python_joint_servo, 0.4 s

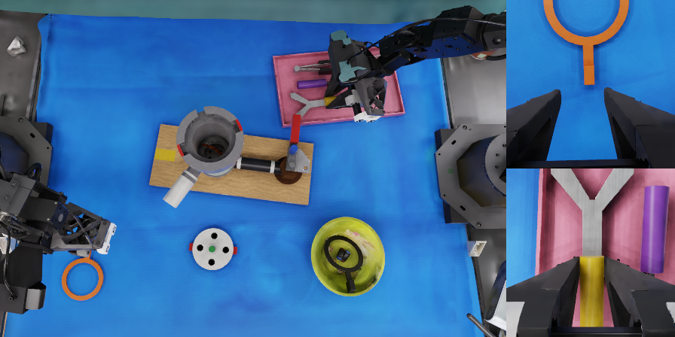R joints -42 7 49 60 29 -103, 155 -172 20, -10 48 -87, 98 18 -1, 16. L joints -22 -15 53 -20 50 89, -133 281 74, -26 6 -96, 16 99 2, 30. Camera -129 7 668, 21 -3 -98, 1 -100 3
right.servo_j([-0.727, 0.115, 0.852, 1.039, 0.510, -1.803])
right.gripper.move(0.016)
left.servo_j([-0.387, -0.261, 0.932, -0.345, 0.872, 1.555])
left.gripper.move(0.030)

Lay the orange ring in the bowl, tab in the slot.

right.gripper.move(0.000)
left.servo_j([-0.391, -0.192, 0.995, -0.378, 0.781, 1.585])
